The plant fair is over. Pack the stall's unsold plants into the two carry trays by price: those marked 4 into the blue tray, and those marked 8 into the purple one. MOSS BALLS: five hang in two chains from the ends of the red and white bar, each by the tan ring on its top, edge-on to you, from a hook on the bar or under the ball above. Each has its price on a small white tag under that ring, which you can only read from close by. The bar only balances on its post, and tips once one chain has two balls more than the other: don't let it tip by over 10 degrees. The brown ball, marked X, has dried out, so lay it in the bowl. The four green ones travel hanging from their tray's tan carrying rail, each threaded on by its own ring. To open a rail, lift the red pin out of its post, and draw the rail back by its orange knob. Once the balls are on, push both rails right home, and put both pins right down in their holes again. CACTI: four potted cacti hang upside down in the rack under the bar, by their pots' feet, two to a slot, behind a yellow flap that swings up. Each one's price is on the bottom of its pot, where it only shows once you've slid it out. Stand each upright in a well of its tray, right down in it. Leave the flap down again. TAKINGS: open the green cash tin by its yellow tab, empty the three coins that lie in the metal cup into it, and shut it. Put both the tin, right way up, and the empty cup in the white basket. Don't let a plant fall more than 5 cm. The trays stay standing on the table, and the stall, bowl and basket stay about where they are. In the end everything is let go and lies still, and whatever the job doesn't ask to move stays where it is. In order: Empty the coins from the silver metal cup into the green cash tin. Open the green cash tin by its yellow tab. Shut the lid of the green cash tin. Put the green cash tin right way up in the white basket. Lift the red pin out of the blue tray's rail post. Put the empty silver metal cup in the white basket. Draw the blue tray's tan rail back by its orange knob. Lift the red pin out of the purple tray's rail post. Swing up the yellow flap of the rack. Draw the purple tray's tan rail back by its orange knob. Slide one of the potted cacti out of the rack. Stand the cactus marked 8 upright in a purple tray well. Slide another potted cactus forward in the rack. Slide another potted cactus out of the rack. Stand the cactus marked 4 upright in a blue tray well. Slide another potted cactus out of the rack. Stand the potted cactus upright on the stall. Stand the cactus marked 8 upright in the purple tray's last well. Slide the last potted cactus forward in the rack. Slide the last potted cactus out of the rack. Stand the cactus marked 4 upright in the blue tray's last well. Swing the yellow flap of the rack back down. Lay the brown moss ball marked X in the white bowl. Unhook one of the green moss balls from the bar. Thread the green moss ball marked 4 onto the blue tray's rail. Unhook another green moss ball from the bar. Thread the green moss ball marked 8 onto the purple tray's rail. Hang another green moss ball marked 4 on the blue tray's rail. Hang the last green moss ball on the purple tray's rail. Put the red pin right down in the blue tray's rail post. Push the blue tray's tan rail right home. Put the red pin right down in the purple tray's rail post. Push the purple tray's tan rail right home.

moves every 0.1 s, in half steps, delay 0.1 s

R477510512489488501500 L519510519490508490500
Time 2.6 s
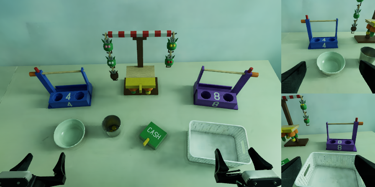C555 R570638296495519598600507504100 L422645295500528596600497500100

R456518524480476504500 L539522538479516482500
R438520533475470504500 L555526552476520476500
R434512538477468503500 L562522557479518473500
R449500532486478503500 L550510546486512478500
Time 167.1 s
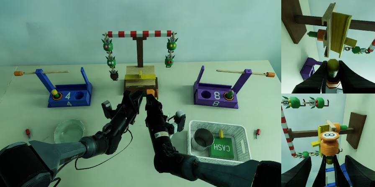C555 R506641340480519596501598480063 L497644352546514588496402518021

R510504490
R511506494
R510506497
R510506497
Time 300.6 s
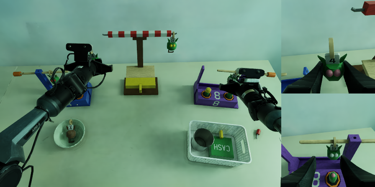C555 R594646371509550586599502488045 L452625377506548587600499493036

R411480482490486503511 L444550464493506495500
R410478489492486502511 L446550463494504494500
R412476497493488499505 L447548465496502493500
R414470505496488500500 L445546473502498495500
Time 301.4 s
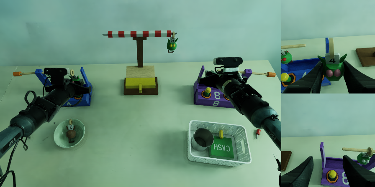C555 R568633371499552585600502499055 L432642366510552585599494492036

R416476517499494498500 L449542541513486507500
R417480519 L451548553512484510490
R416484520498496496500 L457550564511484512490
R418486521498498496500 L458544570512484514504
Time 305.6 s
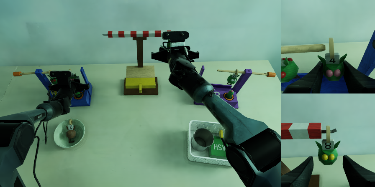C555 R529619390502543590600500497055 L419662387493541591600506505036

R498500526
R498494517 L493498499
R498490510 L486498499
R497488506 L486500499
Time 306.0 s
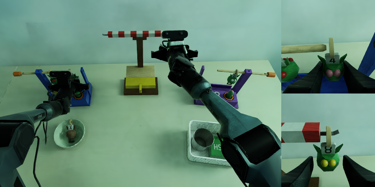C555 R529621393502543590600500497055 L418662387492541591600506506036

R497488506 L486500499
R497488506 L487500498
R497488506 L487500498
R498492505 L495502498
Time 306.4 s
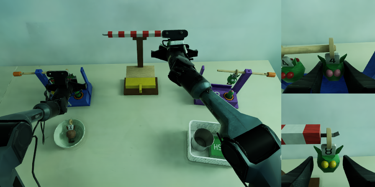C555 R529621394502542591600500498055 L415661387492541591600506506036

R499496503
L504502498
L504502498
R500500500500502500474 L504502498
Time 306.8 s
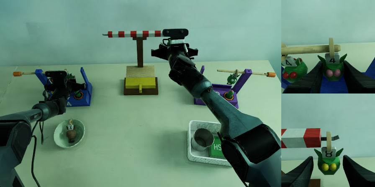C555 R529620394501542591600501499055 L414661387492541591600506507036

R500500500500502500474 L504502498
R500500500500502500487 L503502496
R502500499499502498493
R502502499499500498493
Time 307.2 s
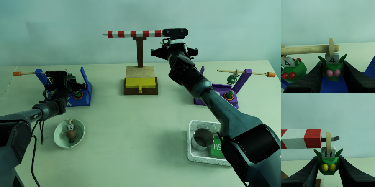C555 R529620395501542591600501499036 L415661387492541591600506506036

R502500499499500498493
hold
hold
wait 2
R500500500500502500504
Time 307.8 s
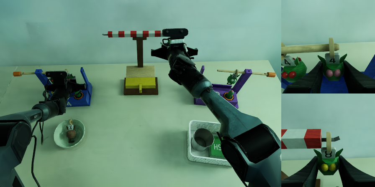C555 R529620394501542591600501499036 L415661387492541591600506506036

R500500500500502500490
hold
R497502499500500500504
hold
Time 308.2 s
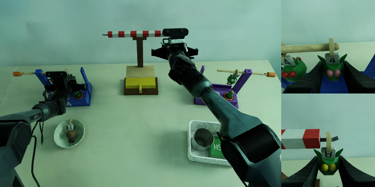C555 R529620394502542591600501498036 L415662387492541591600506506036

R497494499500500500490 L484498500
R500486500 L470498498
R500488500500500500504 L458498498
R499492498 L455498497499500498500
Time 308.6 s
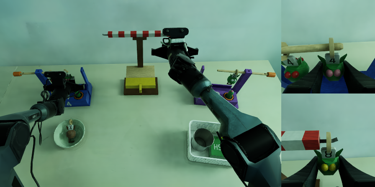C555 R529619395502542591600501497036 L413662387493541591600506505036

R499494498500498500490 L468498499
R499496498 L482498500
R497494499502498499504 L494498501
R506492499 L494498501
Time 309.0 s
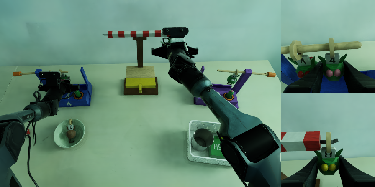C555 R529619395502543590600501498036 L408661387494541591600506504036

R515492499503498501490 L494498501
R520492499 L494498501
R518490500503498501504 L494498501
R519486501 L496498502
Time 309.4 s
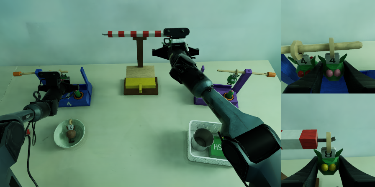C555 R530620394501543590600501498036 L408661387493541591600505505036

R522488499503500501490
R524488498
R524490498501500502504
R516490500 L501498502501500502514
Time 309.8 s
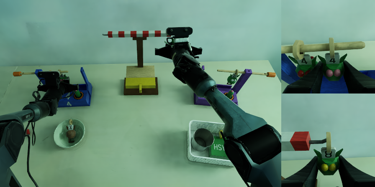C555 R533619394502543590600500497036 L408662387493542591600505505036

R509490500503498501490 L501498502501500502509
R504488498
R502488499504498503504
R504486498
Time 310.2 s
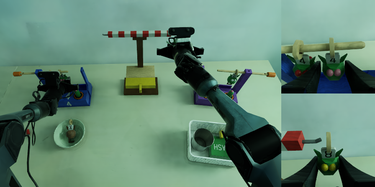C555 R534620395503543590600500497036 L407662387493542591600505505045

R504486498503498501490
R504488498
R502492499503498501504
hold
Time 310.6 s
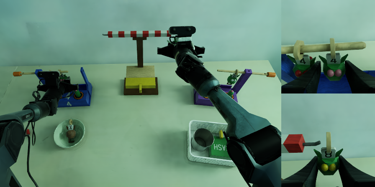C555 R534618394502542591600501498036 L407661387493542591600506506045

R500500500500500500490
hold
R501500502500500500504
hold
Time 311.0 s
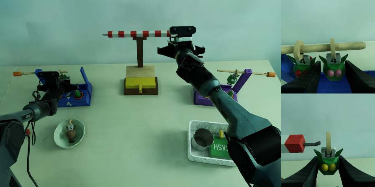C555 R534618394501542591600501499036 L407661387493542591600506506045

R502504474500500500490 L501486472
R503506446497500499490 L503474446497500499500
R500504436498500501504 L505470436
R507508433495492503500 L488480431487496498500
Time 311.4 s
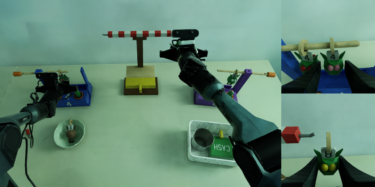C555 R537619390502543590600500497036 L408658382493541591600506506045

R514518429491486505490 L474496426478492496500
R520524435488484504490 L466508428473490496500
R537534451489488508504 L462516432468488495500
R551544464490488510500 L458522434465486494500
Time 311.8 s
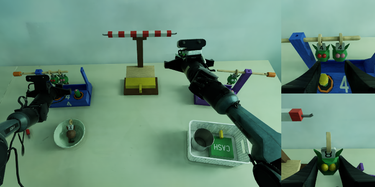C555 R539620378496547588600503503036 L403654372489549587599505510045

R550546475491490509490 L461524439467488493500
R552550483494494510490 L460524442467486493500
R553550490498498510504 L459524445468486492500
R554548494500500509500 L461520448469486494500
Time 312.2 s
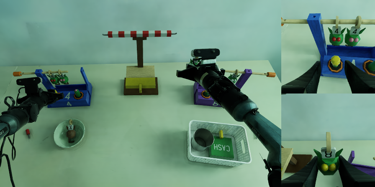C555 R549629374490552585599508507036 L397657363485563576598504517045

R556548495504504507490 L462520450468486492489
R557550497506506506490 L463520452468486490489
R555550498505508504504 L464522454470488491495
R559552505507514501500 L466524453469488489500
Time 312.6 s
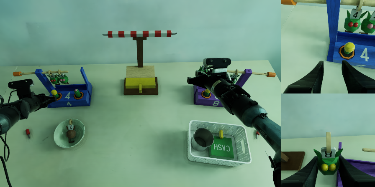C555 R560637372490551586599511505036 L390659356482575563597503525035

R562558510507518496490 L467528452467486488500
R560558511506518494490 L472528456468486487500
R558556528509520491504 L472538456466486487500
R555554543510520485500 L470544452463486486500
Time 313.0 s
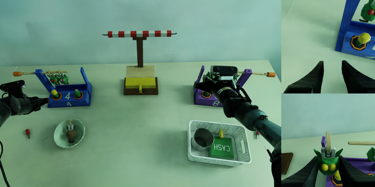C555 R569644373498547588600509497036 L385661350482584551595502531035

R548548547510520485490 L474544455466488487500
R538548550508516489490 L471546450464486483500
R529548550507512492504 L468550449461484482500
R517536536506506494500 L477540458467488486500
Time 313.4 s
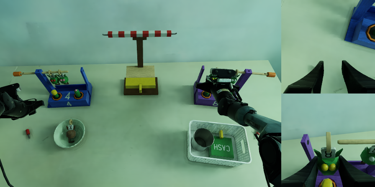C555 R575653380508544589599503489036 L379666344485593534593501538035

R513532529504504498490 L480538458469488485500
R511526528 L481536460469488485500
R509524529503502501504 L481536460469486485500
R507518521 L489530467477490487500
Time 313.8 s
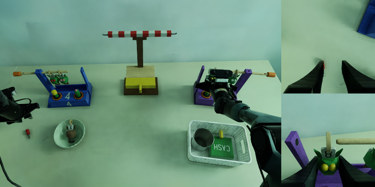C555 R577658384511543590599501488036 L375670339490597520590501543035

R504512512502502499490 L493526470480492488500
R504506507 L494524472481492490500
R501504506502500499504 L494522472481492490500
R501504506 L495522473483492489500
